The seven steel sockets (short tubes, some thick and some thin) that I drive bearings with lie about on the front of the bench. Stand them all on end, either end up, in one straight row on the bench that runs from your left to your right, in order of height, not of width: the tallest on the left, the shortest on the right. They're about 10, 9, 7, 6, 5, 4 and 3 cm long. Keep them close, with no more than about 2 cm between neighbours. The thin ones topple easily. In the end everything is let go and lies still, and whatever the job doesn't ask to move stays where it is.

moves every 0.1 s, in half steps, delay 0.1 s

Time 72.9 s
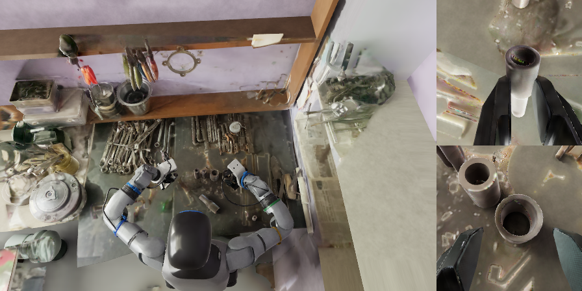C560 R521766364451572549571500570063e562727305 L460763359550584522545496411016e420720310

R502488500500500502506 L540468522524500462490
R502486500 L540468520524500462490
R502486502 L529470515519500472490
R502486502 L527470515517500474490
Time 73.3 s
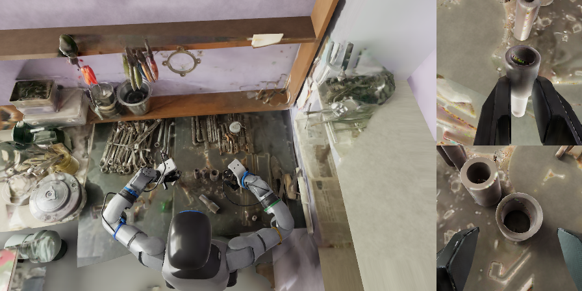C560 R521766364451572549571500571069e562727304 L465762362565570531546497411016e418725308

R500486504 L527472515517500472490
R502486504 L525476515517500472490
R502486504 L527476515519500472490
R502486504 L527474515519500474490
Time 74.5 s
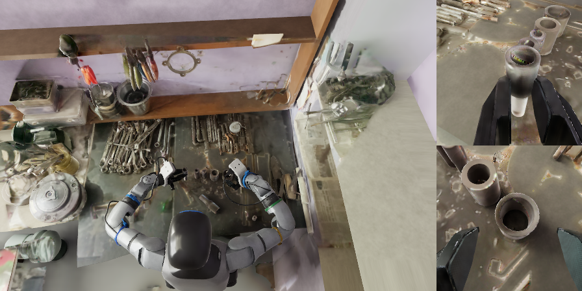C560 R522764364451572549571501571070e563726304 L473762366582537544548497412016e418735305

R500490502 L509480507509502489490
R502494502 L509482507509502493490
R502496500 L510484505507502495490
L511486505507502495490
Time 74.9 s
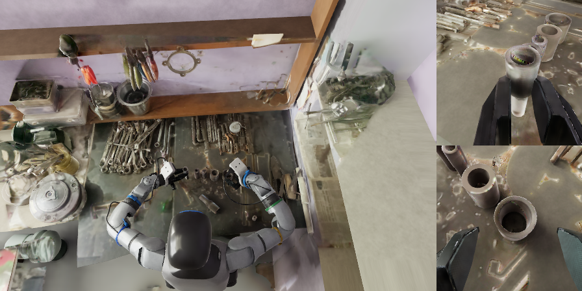C560 R522763364451572549571501570070e563725304 L474761367583532545549497413016e419736305

R502496500 L511488507505502494490
L513488507507502495490
L511488507504502496490
R500498500 L511486505506502497490
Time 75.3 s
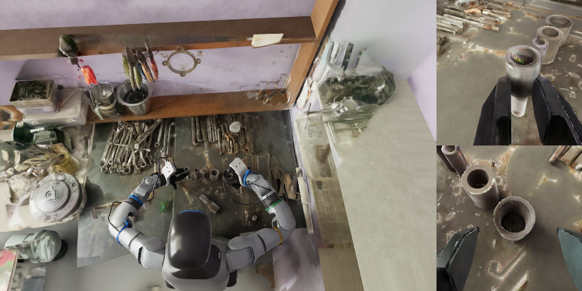C560 R522762364451572549571500570070e563725304 L475762368584530545549497413016e420738306

L508488503
L508486501
L508486501
L506486501
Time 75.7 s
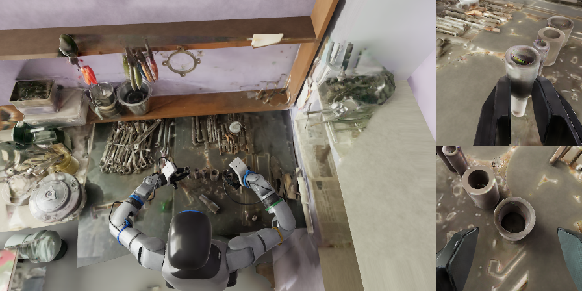C560 R522762364451572549571500570070e563725304 L476762368584530546549498413016e420738306

L508486501
L506486501
L506488501
L504488500
L504492500
L502494500
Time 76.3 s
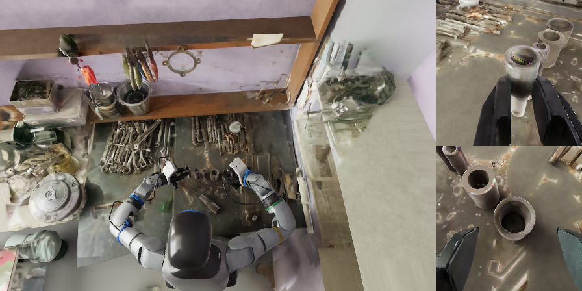C560 R522762364451572549571501570070e563725304 L476761368584529546549498413016e420738306

L500496502
L500496502
hold
hold
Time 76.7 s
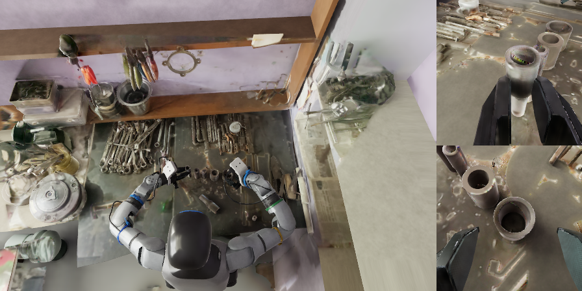C560 R522762364451572549571500570070e563725304 L476761369584528546548499413016e420738306

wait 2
R502494496500488500500 L498510500
R507486493498476498500 L498520500
R513488489499466494500 L498522498
R514496481497462494500 L496522496
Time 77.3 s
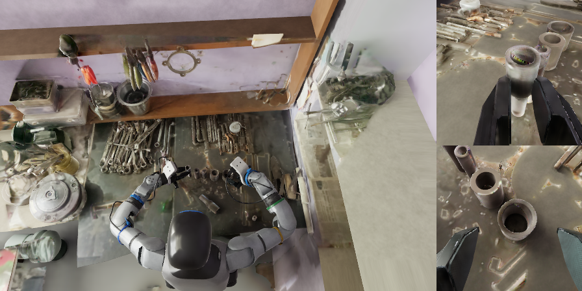C560 R522759363446571544564501577070e563723304 L476761369584527547549499413016e421739306

R519502478497460494500 L498522496
R519502478497460494500 L501522494
R520504478497460492500 L501522494
R521504476497460492500 L499522494
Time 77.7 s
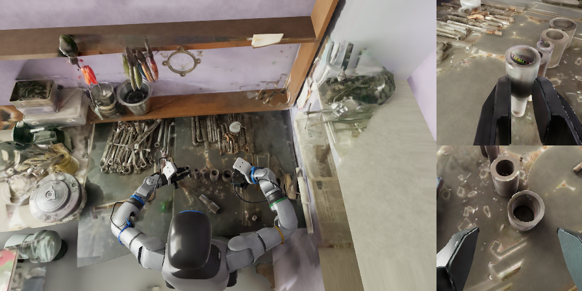C560 R525758360438573529544502590070e564720304 L476763369584527547549500413016e421740306

R521506474499462492495 L501518494496502502514
R521506474499462494495 L501516494496500502507
R521504474499464494494 L501514492
R521504474499466494500 L501516492
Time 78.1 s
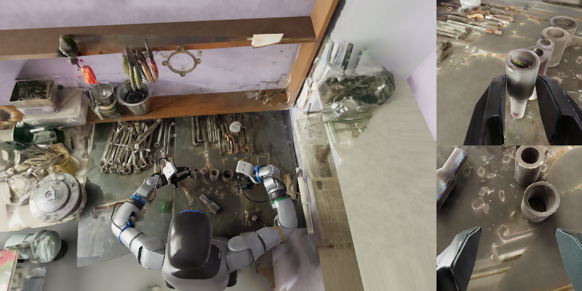C560 R528757356435575514522501597064e563720304 L476763369584526547549500413024e421740306

R517506472499466494495 L493510487494502501500
R517508472498468496500 L482504484494500503500
R515508471498470496495 L478494481
R515508471500470496500 L480488482
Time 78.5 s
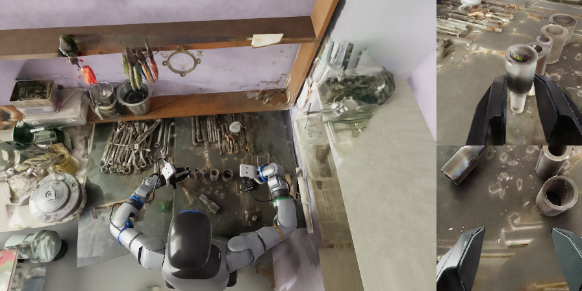C560 R531757352436577501503501600058e563720305 L474763368584528547549500413023e420739305

R513510469498472498495 L482486482
R513510469498474498500 L484486480
R511510469498476498495 L491488475
R510510467498478498500 L499490472
